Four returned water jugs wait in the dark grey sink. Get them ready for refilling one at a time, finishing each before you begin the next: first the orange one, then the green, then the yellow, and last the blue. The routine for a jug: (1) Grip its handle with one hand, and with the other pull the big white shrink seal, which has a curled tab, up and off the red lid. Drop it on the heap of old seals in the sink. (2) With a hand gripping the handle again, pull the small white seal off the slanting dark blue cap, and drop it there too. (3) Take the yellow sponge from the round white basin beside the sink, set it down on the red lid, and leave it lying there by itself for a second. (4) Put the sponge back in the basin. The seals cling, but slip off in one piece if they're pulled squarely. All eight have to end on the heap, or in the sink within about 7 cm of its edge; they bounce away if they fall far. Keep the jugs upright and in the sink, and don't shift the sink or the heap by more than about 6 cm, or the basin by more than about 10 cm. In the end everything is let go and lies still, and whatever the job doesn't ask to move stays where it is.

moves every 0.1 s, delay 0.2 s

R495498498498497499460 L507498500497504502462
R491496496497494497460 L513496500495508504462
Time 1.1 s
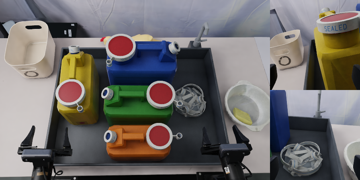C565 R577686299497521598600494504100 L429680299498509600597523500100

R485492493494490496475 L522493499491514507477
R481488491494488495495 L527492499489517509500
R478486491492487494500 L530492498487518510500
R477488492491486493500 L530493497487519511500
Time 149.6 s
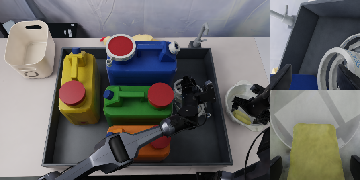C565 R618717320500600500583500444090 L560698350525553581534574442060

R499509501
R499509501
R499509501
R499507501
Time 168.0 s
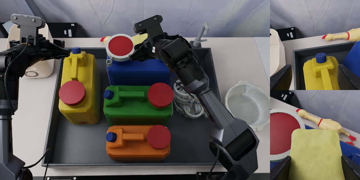C565 R512647360477573565591492541062 L437636355510564576599503484060

R542494508501510502500 L510501491499503501500
R542494508502511504500 L512501491499504501500
R543494507503512505500 L512501491499504501500
R542494507503513505500 L511500492499504501500
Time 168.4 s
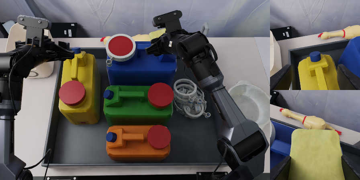C565 R528646364485573566595492530062 L441638355513565575598503480060

R542499504502513505500 L512500492499504501500
R543504501501513504500 L513500491499504501500
R542507499500512503500 L513501491498504501500
R539512495499511502500 L512502491498504501500
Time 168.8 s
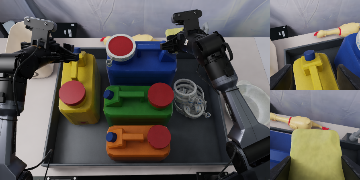C565 R541647365492573568599496516062 L444639354516566573597503477060

R537516492497510502500 L512502491499504501500
R534518490496509501500 L511502492499503501500
R533521488495509501500 L511501492499503501500
R531523487494508501500 L511499492499503501500
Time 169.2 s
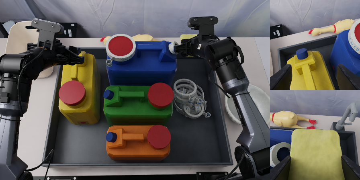C565 R554652363499576565600497504062 L449641353519568571596502473060

R529523486494508501500 L510500492499503501500
R530523485493508502500 L509501492499503501500
R529523484492508503500 L509502492499503501500
R529522484492508503500 L509502493499503501500
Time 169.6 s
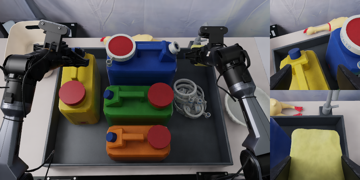C565 R564661358506582558600496495062 L453642352521568570595502469060

R529523483492509504500 L510501493499503501500
R531524481491509504500 L511501493499503501500
R530524480490509504500 L511502493499503501500
R530524479490509505500 L510503493499503501500
